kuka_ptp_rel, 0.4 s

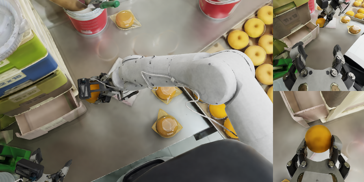R joints -163 92 115 -67 19 -16 -4, 510 56 69, 24 60 -76, 96 -27 8, 79. L joints 125 -55 -111 -127 52 -36 -19, 329 247 178, 68 -62 -40, -67 -74 -1, 91. Camera 197 23 1001, 26 -12 -96, -42 -91 0

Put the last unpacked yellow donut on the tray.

R: PTP_REL {A1 4.55, A2 -7.21, A3 -2.46, A4 -11.31, A5 0.67, A6 6.18, A7 -2.98}
R: GRIP(75.4)
L: GRIP(91.0)
